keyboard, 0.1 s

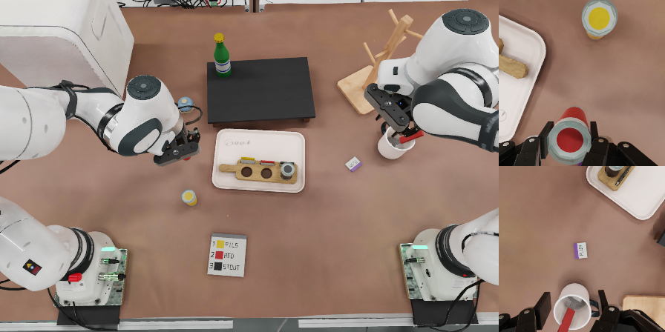R 358 775 407, 0 100 1, -57 0 82, 58. L -221 926 401, 0 100 2, -93 1 -36, 44. Camera 1037, -1 94 35, 100 2 0

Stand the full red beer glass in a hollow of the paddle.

L> d15 r2 s4 x40
